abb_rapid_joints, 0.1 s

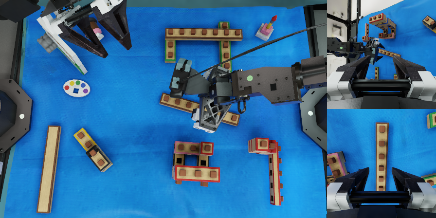R joints -1 4 29 -6 41 19, 17 -87 61, 6 25 -97, 96 -27 -1, 51. L joints 33 -5 1 131 -90 -48, 53 99 324, -60 -46 -65, -1 82 -57, 51. Camera -163 15 770, 23 -1 -97, 0 -100 1
T_ROB_R: MoveAbsJ [-0.6,4.5,29.4,-5.7,41.1,18.6], vmax, fine, tool0;
T_ROB_R: g_MoveTo 51.3;
T_ROB_L: MoveAbsJ [32.6,-4.7,0.5,130.8,-89.5,-48.2], vmax, fine, tool0;
T_ROB_L: g_MoveTo 51.3;

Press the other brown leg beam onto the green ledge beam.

T_ROB_R: MoveAbsJ [-1.0,6.7,29.8,-6.1,38.5,19.1], vmax, fine, tool0;
T_ROB_R: g_MoveTo 51.6;
T_ROB_L: g_MoveTo 51.7;
